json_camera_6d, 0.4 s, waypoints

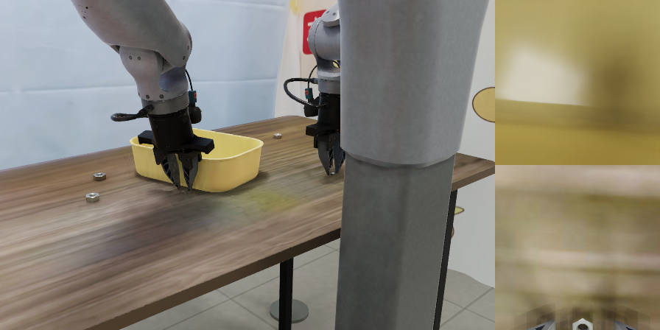R 167 6 1027, 1 95 31, 73 -21 65, 23. L -116 39 932, 9 87 49, 89 15 -44, 22. Camera 337, 0 -95 -31
{"right": {"position": [0.167, 0.006, 1.027], "rotation": [-0.680, -0.220, 0.700, 0.734, -0.213, 0.645], "gripper": 0.023}, "left": {"position": [-0.116, 0.039, 0.932], "rotation": [0.454, -0.472, 0.756, 0.886, 0.148, -0.439], "gripper": 0.022}}

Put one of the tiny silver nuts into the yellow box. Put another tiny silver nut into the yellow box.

{"right": {"position": [0.166, 0.007, 1.027], "rotation": [-0.675, -0.220, 0.704, 0.738, -0.212, 0.641], "gripper": 0.019}, "left": {"position": [-0.115, 0.039, 0.929], "rotation": [0.456, -0.469, 0.756, 0.884, 0.145, -0.444], "gripper": 0.019}}
